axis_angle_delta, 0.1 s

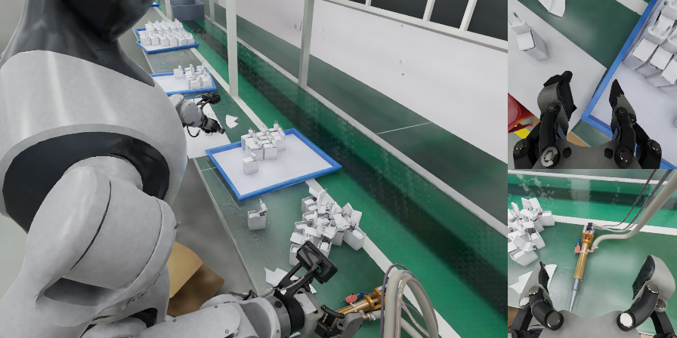R 350 -244 191, 94 14 -29, 16 -99 2, 121. L 371 649 110, 63 44 -64, 58 -82 0, 47. Camera 52 -552 768, 30 76 -57, 93 -37 0

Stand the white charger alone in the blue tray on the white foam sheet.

left position: 0.9 -6.4 0.4; rotation: 0.00 0.00 -1.00 9.5; gripper: 4.8
